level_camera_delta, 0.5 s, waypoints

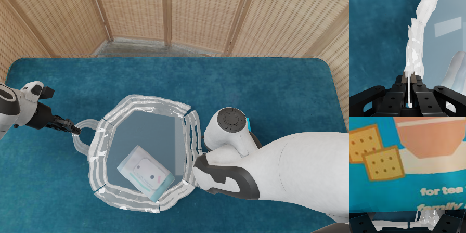R 145 842 183, 0 100 0, 2 0 -100, 68. L -324 738 220, 52 85 -10, 83 -53 -17, 2. Camera 856, 2 94 35, 100 -2 0

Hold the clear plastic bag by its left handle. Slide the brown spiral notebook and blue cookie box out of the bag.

R573497489500494499501 L476509503500504498498
